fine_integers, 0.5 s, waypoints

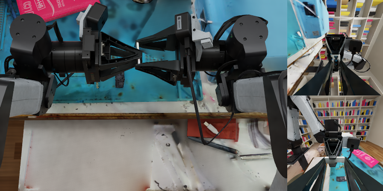R 332 -16 169, 1 100 0, 100 -1 -2, 45. L 328 0 168, 0 -100 0, 4 0 100, 20. Camera -3 13 858, 35 -4 -94, -2 -100 3
33169,-1626,16860,-12280,-11863,-12045,4531,32764,-13,16806,15748,299,-290,1974

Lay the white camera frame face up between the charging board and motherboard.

33069,-3484,17236,-12949,-11384,-12393,6736,32680,1417,16457,15797,899,-48,924
